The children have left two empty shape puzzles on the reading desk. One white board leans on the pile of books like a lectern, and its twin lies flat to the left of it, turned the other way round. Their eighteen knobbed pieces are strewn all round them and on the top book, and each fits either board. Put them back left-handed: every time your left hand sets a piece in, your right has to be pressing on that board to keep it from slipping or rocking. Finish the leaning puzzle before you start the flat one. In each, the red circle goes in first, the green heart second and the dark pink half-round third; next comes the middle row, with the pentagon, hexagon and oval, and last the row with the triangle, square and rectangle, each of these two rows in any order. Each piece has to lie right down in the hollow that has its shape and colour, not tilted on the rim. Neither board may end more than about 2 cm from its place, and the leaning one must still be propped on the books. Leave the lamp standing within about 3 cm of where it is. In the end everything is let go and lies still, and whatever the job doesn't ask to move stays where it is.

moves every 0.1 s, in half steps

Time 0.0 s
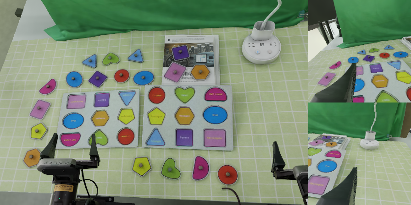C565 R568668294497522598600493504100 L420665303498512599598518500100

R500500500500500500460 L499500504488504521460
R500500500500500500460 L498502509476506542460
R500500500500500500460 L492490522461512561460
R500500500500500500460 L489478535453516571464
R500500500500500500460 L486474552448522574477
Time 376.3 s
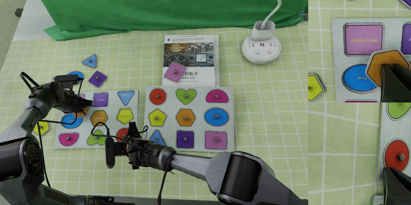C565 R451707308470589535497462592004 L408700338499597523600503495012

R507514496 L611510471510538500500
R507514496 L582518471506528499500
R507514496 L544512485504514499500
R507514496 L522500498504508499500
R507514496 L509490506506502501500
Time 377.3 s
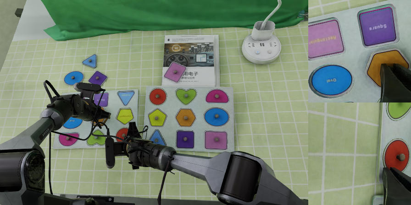C565 R451707308470589535497462592004 L421704333502597525598503479012

R507514496 L501496504
R507514496 L501496504
R507514496
R507514496
R507514496
R507514496 L498508500
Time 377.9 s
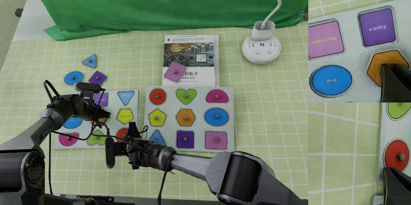C565 R451707308470589535497462592004 L421703334502596526598503479012

R507514496 L498516498
R507514496 L497522496
R507514496 L498528490
R507514496 L498526488494500499500
R507514496 L498522488494500499500
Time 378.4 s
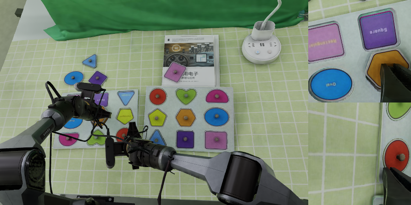C565 R451707308470589535497462592004 L421704335502596528598504479012

R507514496 L496516489494500501500
R507514496 L498514490
R507514496 L498512488
R507514496 L497512486
R507514496 L499510484
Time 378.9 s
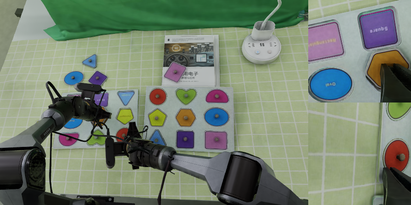C565 R451707308470589535497462592004 L421705334502596528598504479012

R507514496 L498508480
R507514496 L498508480
R507514496 L496504482
R507514496 L498502488
R507514496 L496500493
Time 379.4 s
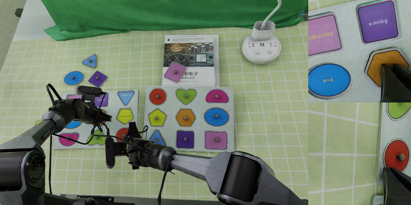C565 R451707308470589535497462592004 L421706332502596526598504479012

R507514496 L497502495
R507514496 L497502495
R507514496 L497502495
R507514496 L499502494
R507514496 L499502494
R507514496 L499502496
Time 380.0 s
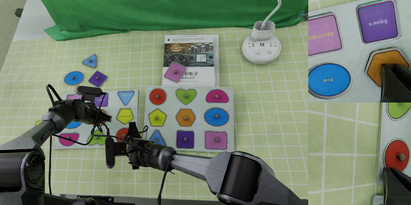C565 R451707308470589535497462592004 L421706332502596527598504479012

R507514496 L499502496
R507514496 L499502496
R507514496 L499502496
R507514496 L499502496
R507514496
R507514496
R507514496
R507514496 L500500498500500500520
R507514496 L500500498500500500520
R507514496 L500500500500500500513
R507514496 L502496508
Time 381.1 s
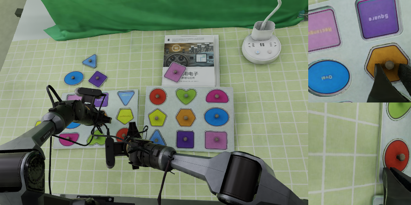C565 R451707308470589535497462592004 L421707330502597525598503479031

R507514496 L502496508
R507514496 L502496508
R507514496 L502496508
R507514496 L499484506
R507514496 L499472506
R507514496 L491458506494494499500
R507514496 L483450506487488497500
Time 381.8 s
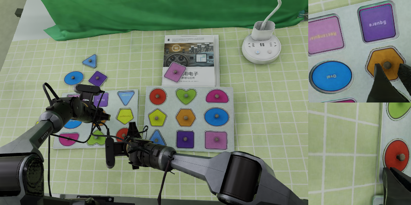C565 R451707308470589535497462592004 L420702332502597525598503480031

R507514496 L460456543487476497500
R507514496 L439464580489466496500
R507514496 L426482609491462496500
R507514496 L420498616491462496500
R507514496 L418510619493466497500
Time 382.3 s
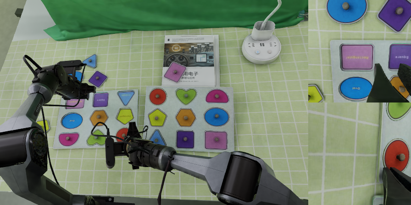C565 R451707308470589535497462592004 L406695352498598520600501502031

R507514496 L418514619497468496500
R507514496 L421518622506474499500
R507514496 L422522626513478502500
R507514496 L444534587510484500500
R507514496 L465546548504490499500
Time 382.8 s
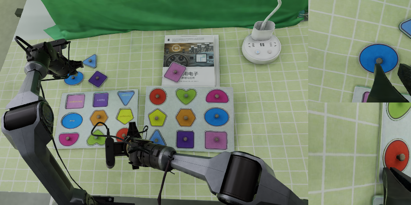C565 R451707308470589535497462592004 L391700375495597525599501517031

R507514496 L485536517
R507514496 L494520509
R507514496 L498506509
R507514496 L498502509
R507514496 L497502507
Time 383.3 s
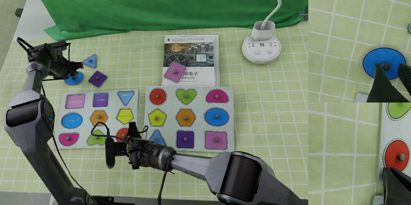C565 R451707308470589535497462592004 L390703376495597524598501518031

R507514496 L499504506
R507514496 L499504504
R507514496 L498502502
R507514496
R507514496
R507514496
R507514496 L503518493498500500495
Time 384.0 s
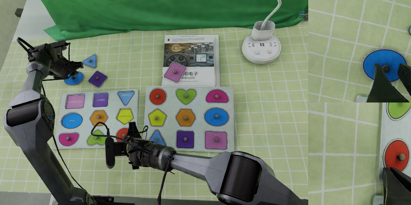C565 R451707308470589535497462592004 L390703377495597525598501519031

R507514496 L503534485496500499495
R507514496 L503538485496500499493
R507514496 L503536485496500499493
R507514496 L502522489498500500493
R507514496 L503512493498502500493
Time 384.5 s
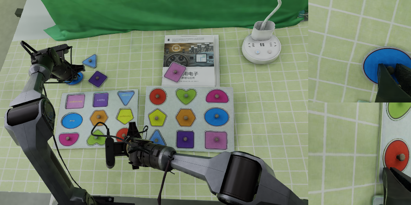C565 R451707308470589535497462592004 L390707376494597525598501519020

R507514496 L502510491496502499493
R507514496 L504510489496502499493
R507514496 L504510489496502499493
R507514496 L504510489496502499494
R507514496 L503498493498502498495
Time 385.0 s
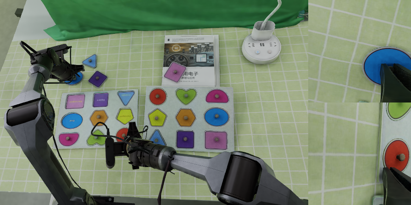C565 R451707308470589535497462592004 L389707376494597526598501520012

R507514496 L502484498498500500495
R507514496 L504470497498500500495
R507514496 L502454498500500500506
R507514496 L503438495508508500500
R507514496 L507428494516516499500
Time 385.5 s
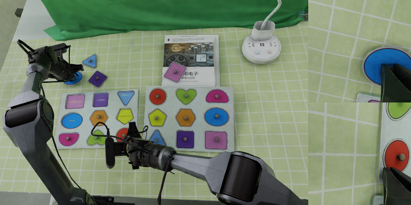C565 R451707308470589535497462592004 L390703374495597524598500518012

R507514496 L508438458520518500500
R507514496 L507458423522518500500
R507514496 L504476387521512502500
R507514496 L505486373521510504500
R507514496 L505494364520504506500
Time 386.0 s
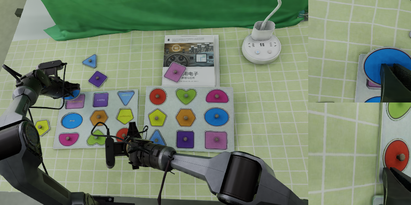C565 R451707308470589535497462592004 L393699352499594534600498508012

R507514496 L507502362518500507500
R507514496 L508516388509496504500
R507514496 L509526414502496502500
R507514496 L504516458
R507514496 L497502486
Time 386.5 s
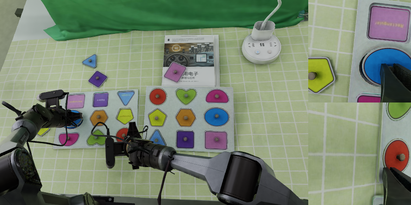C565 R451707308470589535497462592004 L395704331499594535600498509012

R507514496 L495490505507500503500
R507514496 L493486507507498503500
R507514496 L495488507
R507514496 L497490507
R507514496 L497492505
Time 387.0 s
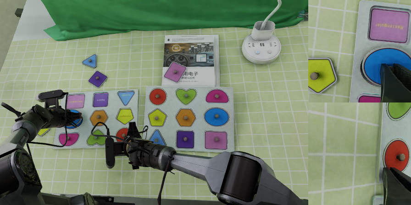C565 R451707308470589535496462592004 L395703332498593537600499509012

R507514496 L498494502
R507514496
R507514496
R507514496
R507514496
R507514496 L500510500
R507514496 L500518498
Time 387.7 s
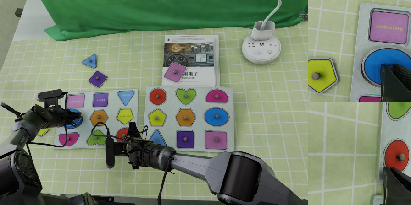C565 R451707308470589535496462592004 L395703332497592538600499510012

R507514496 L500524498
R507514496 L501526496
R507514496 L501522496
R507514496 L501514496
R507514496 L500510498
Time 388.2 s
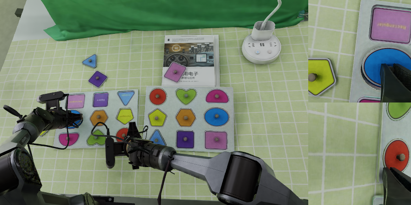C565 R451707308470589535496462592004 L395705332497592539599499510012

R507514496 L500508498
R507514496 L499506496
R507514496 L501506494
R507514496 L500504492
R507514496 L502504487
R507514496 L502504487
R507514496 L502502487
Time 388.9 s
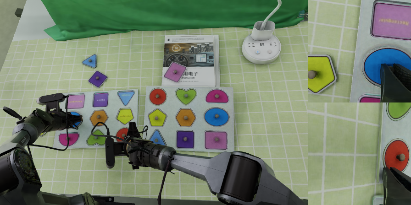C565 R451707308470589535496462592004 L395706330497593538599499510012

R507514496 L500500492
R507514496 L501500494
R507514496
R507514496 L501500496
R507514496
R507514496
R507514496
R507514496
R507514496
R507514496
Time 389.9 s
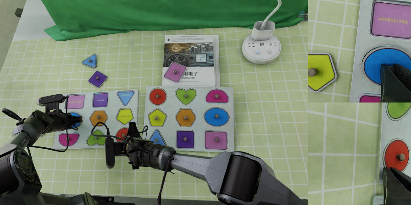C565 R451707308469588535497462592004 L395706329497592538599499510012

R507514496
R509516494
R511520494
R513520493
R513520495
R513520495
R513520495497500495500
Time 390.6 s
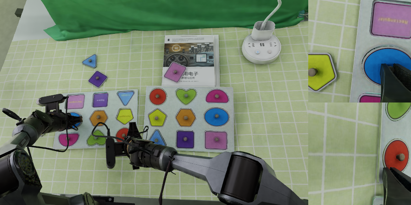C565 R451707308468588536497461592004 L395706329497592538599499510012

R511520494497500495500
R511520494497502495500
R511520494496502493500
R513520495496502493500
R513520495497502495500
R513520495496502493500 L500500500500500500520
R513520495496502493500 L500500500500500500520
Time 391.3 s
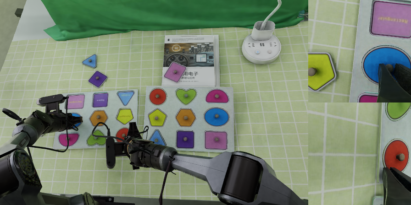C565 R451707308468588536497462592004 L395706329498593538600499510024

R513520495496502493500 L498498502500500500513
R513520495496502493500 L497496505
R513520495496500493500 L497496505
R513520495496502493500 L497496505
R513520495496500493500 L497496505
R511520494497502495500 L497484505
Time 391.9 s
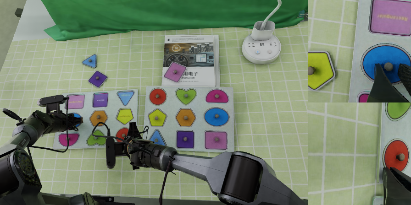C565 R451707308468588536497462592004 L395706329498593537600499509031

R513520495496500493500 L497472505
R513520493496500493500 L494468491493470487500
R513520495496500493500 L491470477482440473500
R511520494497502495500 L477476478476410464500
R511520494497502495500 L462482483476396462500
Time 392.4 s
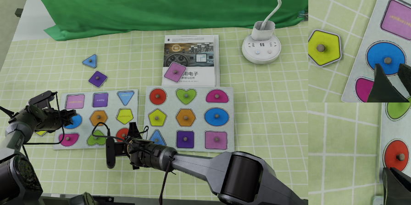C565 R451707308468588536497462592004 L392700327499596529591488541031

R513520493496502493500 L451490490477388466500
R513520495496502493500 L447498488475386468500
R513520495496502493500 L446504486472384473500
R513520495496502493500 L444508487471384475500
R513520495496502493500 L442510485471382479500
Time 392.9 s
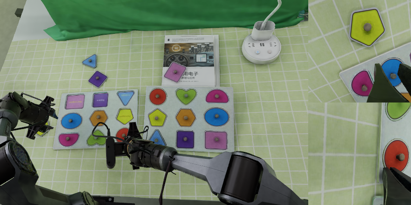C565 R451707308468588536497462592004 L381698326501599513530487594031

R513520495496502493500 L442512485472382483500
R513520495496500493500 L437514492478392490500
R513520495496502493500 L434518499481400496500
R513520495496500493500 L445528499487432498500
R513520495497502495500 L457536499491460498500
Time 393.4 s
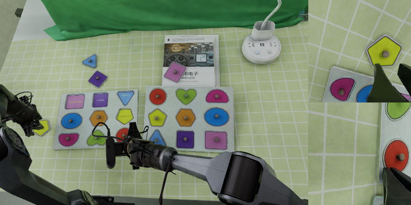C565 R451707308468588536497462592004 L368701325501600501464499593031

R513520495496500493500 L477530497495484497500
R513520493496500493500 L489518498498494498500
R511520494496500493500 L496510501
R511520494496502493500 L498506502
R513520495497502495500 L498506502
R513520495497502495500 L498506502
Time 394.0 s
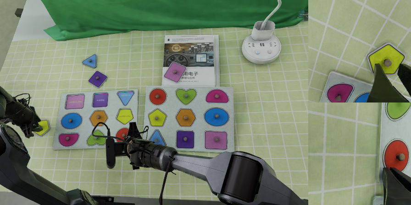C565 R451707308468588536497461592004 L366703325502600500461501592031

R513520495496502493500 L498506500
R513520495496500493500 L498504500
R513520495496500493500
R513520495496500493500
R511520494496502493500
R511520494496502493500
R513520493496502493500 L501514496498500500495
R513520495496502493500 L504528491498500498495
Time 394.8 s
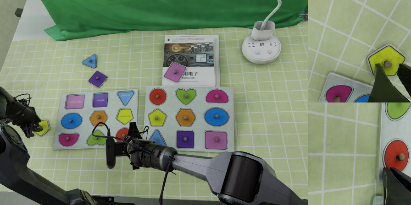C565 R451707308468588536497461592004 L366705325502600500460501592029

R513520495496502493500 L504532489498500498493
R513520495496502493500 L506530489497502496493
R513520495496502493500 L506520491497502496493
R514520497496502493500 L507512493498502498493
R514520497496502493500 L507510493498502498493
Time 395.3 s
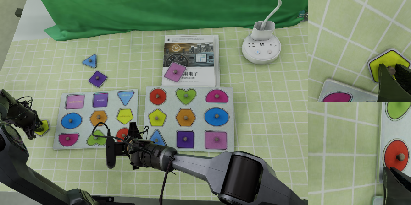C565 R451707308468588536497461592004 L365708325501600500460501592017

R513520495496502493500 L509510492497502496493
R513520495496500493500 L510508490497502496494
R513520495496500493500 L510508490495502497495
R513520495496500493500 L505498495498502498495
R511520494496502493500 L502486500500502498495
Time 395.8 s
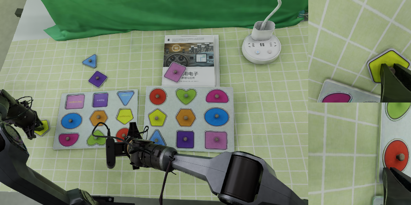C565 R451707308468588536497461592004 L365708325501600500460500592012

R511520494496502493500 L502472500500500500495
R513520495496502493500 L502456500500500500506
R513520495496502493500 L511442504500510502500
R513520495496500493500 L518430511503520505500
R513520495496500493500 L557436519506540509500
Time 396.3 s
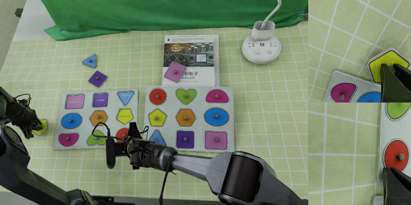C565 R451707308468588536497461592004 L368702324502600499465502594012

R513520495496500493500 L595446528508558511500
R511520494496502493500 L630462529508570511500
R511520494496502493500 L646474527508576509500
R511520494496502493500 L649482529510578508500
R513520495496502493500 L649484529512580508500
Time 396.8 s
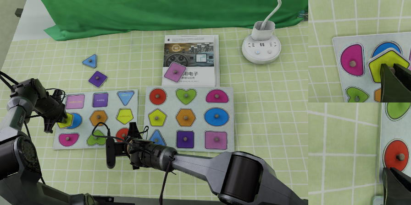C565 R451707308468588536497461592004 L395697328498600501513499599012

R514520497496502493500 L649488529512580508500
R514520497496502493500 L651490529513580505500
R513520495496500493500 L653494528513580505500
R513520495496500493500 L653498528513578503500
R513520495496500493500 L647504531515568501500
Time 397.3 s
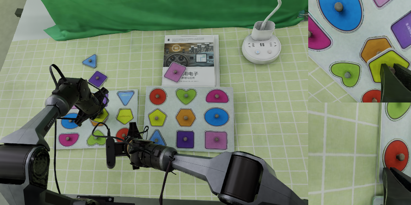C565 R451707308468588536497461592004 L424698332498600507560496580012

R511520494496502493500 L643512530514560499500
R511520494496502493500 L607520523510542500500
R513520493496502493500 L574524513506528501500
R513520495496500493500 L537514511504514501500
R514520497496502493500 L518502511504506499500
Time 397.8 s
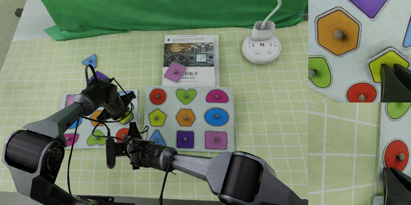C565 R451707308468588536497461592004 L443704333499600509580495559012

R513520495496502493500 L510492510506502499500
R511520494496502493500 L508490511506502499500
R513520495496500493500 L508490511
R513520495496502493500 L508490511
R513520495496502493500 L508492509
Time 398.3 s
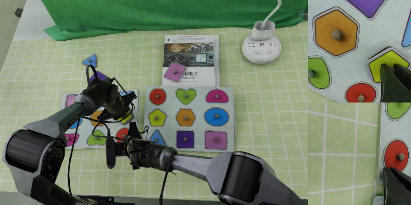C565 R451707308468588536497461592004 L443704333500600510581495559012

R513520495496502493500 L506492509
R513520495496502493500 L504492507
R513520495496502493500 L501494506
R513520495496500493500 L501496504
R513520495496500493500
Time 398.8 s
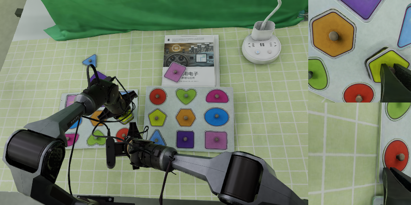C565 R451707308468588536497461592004 L444703334500599511581493558012

R513520495496500493500
R511520494496502493500
R511520494496502493500
R513520493496502493500 L500508500
R513520495496502493500 L498516500
R514520497496502493500 L498520498
R514520497496502493500 L495524495496500501500
R513520495496502493500 L494524491493500504500
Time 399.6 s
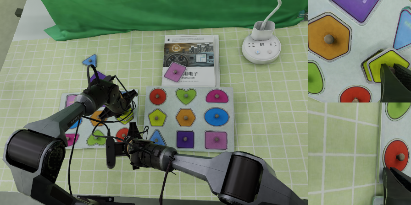C565 R451707308468588536497461592004 L445704336501599514581491558012

R513520495496500493500 L494522489493500504500
R513520495496500493500 L494516489495500503500
R513520495496500493500 L494514489
R511520494496502493500 L496512489
R513520493496502493500 L496510489
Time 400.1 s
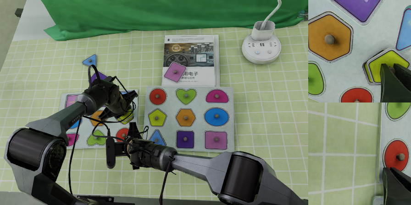C565 R451707308468588536497461592004 L444705335500599513581492558012

R513520495496502493500 L497508486
R513520495496502493500 L499506484
R513520495496500493500 L499506484
R513520495496500493500 L499504484
R513520495496500493500 L500502490
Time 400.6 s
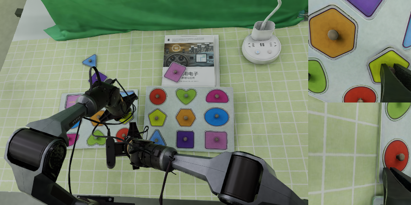C565 R451707308468588536497461592004 L444706333499599511581494558012

R511520494496502493500 L501500494
R511520494496502493500 L499500494
R513520495496502493500 L499500494
R513520495496502493500 L499498494
R513520495496502493500 L499500494
R513520495496500493500 L499500496
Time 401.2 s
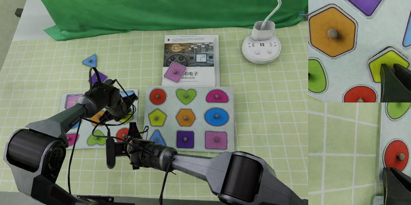C565 R451707308468588536497461592004 L444706333500599512581493558012

R513520495496502493500 L499500496
R513520495496502493500
R513520495496502493500 L500500498500500500520
R513520495496500493500 L500500498500500500520
R513520495496500493500 L500500500500500500513
R513520495496500493500
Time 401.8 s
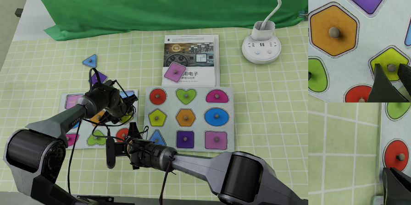C565 R451707308468588536497461592004 L444706332500599511581494558031

R511520494496502493500
R511520494496502493500 L501498504
R513520493496502493500 L501498504
R513520495496502493500 L501486504
R513520495496502493500 L501474504
R513520495496502493500 L511448506502522500500
R513520495496502493500 L522428510502546502500
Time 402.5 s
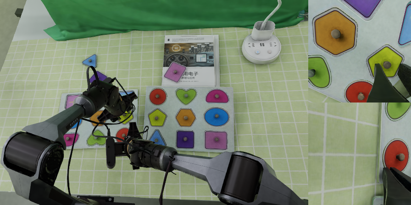C565 R451707308468588536497461592004 L444701333499599512584494554031

R513520495496502493500 L561424539509580502500
R513520495496502493500 L595430564513600502500
R513520495496502493500 L620448588516610501500
R513520495496502493500 L630468596517612503500
R514520497496502493500 L634484597519606504500
